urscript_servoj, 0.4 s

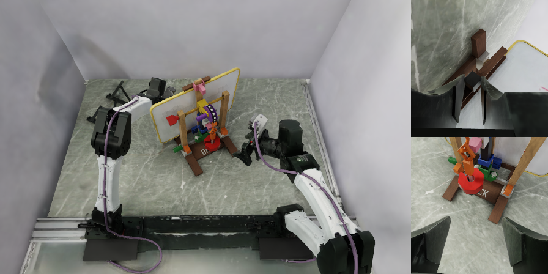R joints 11 52 37 -17 -40 -21, 249 -154 194, 52 76 -39, 83 -56 0, 82. L joints -16 131 95 -20 43 -54, 457 35 73, 22 -77 -59, 30 -53 80, 25. Camera -180 -11 963, 51 -2 -86, -1 -100 1
servoj([0.1925, 0.9069, 0.6542, -0.2886, -0.7054, -0.3608]) # right
rq_move(14) # right
servoj([-0.2847, 2.2863, 1.6628, -0.3439, 0.7506, -0.9343]) # left
rq_move(181) # left

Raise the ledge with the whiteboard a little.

servoj([-0.2784, 2.2944, 1.7226, -0.3802, 0.7678, -0.9072]) # left
rq_move(192) # left
